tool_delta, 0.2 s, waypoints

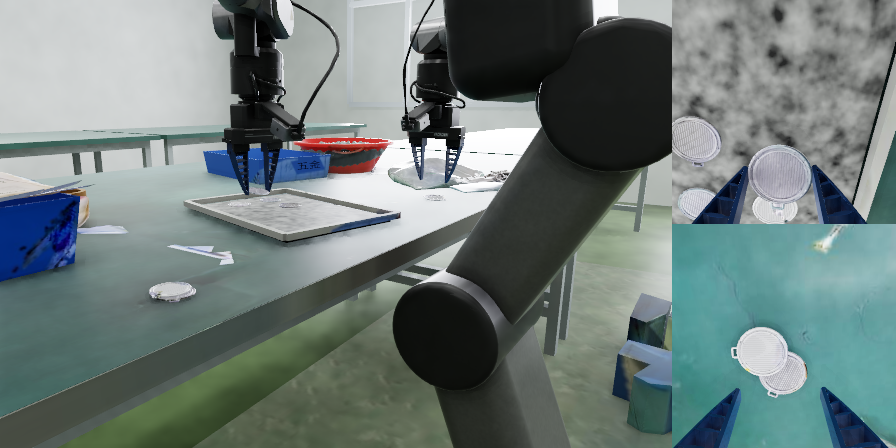R 207 143 1065, 0 100 2, -78 -2 63, 55. L -140 139 889, 0 100 0, -71 0 -71, 41. Camera 191, 0 23 97, 100 0 0

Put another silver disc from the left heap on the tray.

R508495504498499530501 L501499504500500500494
